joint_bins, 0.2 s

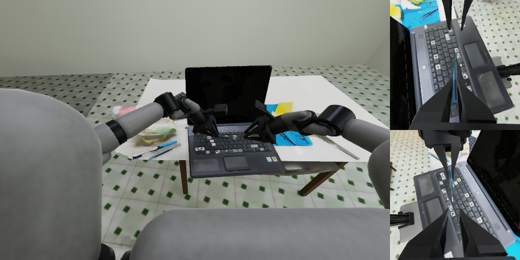R joints -5 74 -12 -133 34 27 -44, 464 -137 116, 23 70 -67, 95 -32 0, 22. L joints -35 35 -45 -103 3 21 -66, 489 -26 90, -13 -65 -74, -97 22 -3, 9. Torso joints 600. Base. Camera 64 59 551, 70 0 -72, 0 -100 0

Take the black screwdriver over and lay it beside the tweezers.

117 119 112 129 112 141 125 80 137 154 129 96 141 148 157 4 128 128 128 128
